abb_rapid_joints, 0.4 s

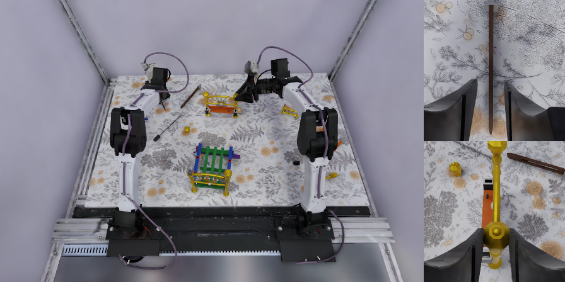R joints 8 128 107 -25 -67 -43, 499 -79 168, 13 96 -27, 99 -13 0, 25. L joints -9 136 109 -17 -24 -23, 603 279 53, 70 30 -64, 41 -91 2, 28. Camera -180 10 949, 51 2 -86, 0 -100 -2
T_ROB_R: MoveAbsJ [8.4,127.9,107.3,-25.0,-67.3,-42.8], vmax, fine, tool0;
T_ROB_R: g_MoveTo 25.1;
T_ROB_L: MoveAbsJ [-8.6,136.2,108.7,-17.5,-23.6,-23.4], vmax, fine, tool0;
T_ROB_L: g_MoveTo 27.9;

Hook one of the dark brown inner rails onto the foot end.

T_ROB_R: MoveAbsJ [8.3,127.4,106.3,-24.9,-67.3,-43.0], vmax, fine, tool0;
T_ROB_R: g_MoveTo 0.0;
T_ROB_L: MoveAbsJ [-8.6,136.5,109.7,-17.1,-24.7,-23.1], vmax, fine, tool0;
T_ROB_L: g_MoveTo 28.9;
